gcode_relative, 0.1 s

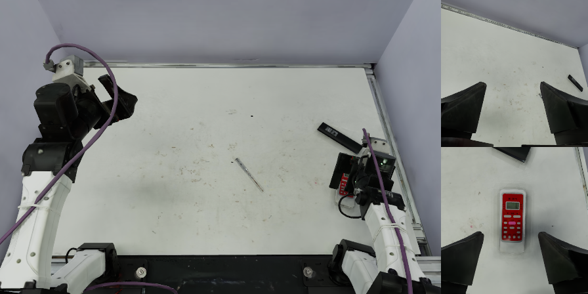R 237 -371 76, 68 -20 -71, -28 -96 0, 86. L 334 259 317, 92 -19 -33, -3 -90 43, 90. Camera -164 12 939, 51 0 -86, -1 -100 0

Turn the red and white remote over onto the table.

T1 G91 G1 X0.2 Y-0.1 Z-3.1 A0.0 B0.0 C0.0 S84.5
